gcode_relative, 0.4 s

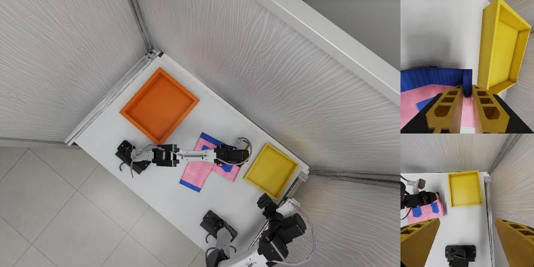R 274 -358 319, 50 -2 -86, -2 -100 1, 94. L 358 -167 64, 26 -50 -83, 12 -84 54, 11. Camera 235 24 1254, 8 6 -100, 63 -78 0

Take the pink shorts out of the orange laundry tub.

T2 G91 G1 X1.7 Y-2.7 Z-12.0 A4.3 B2.2 C0.3 S0.0
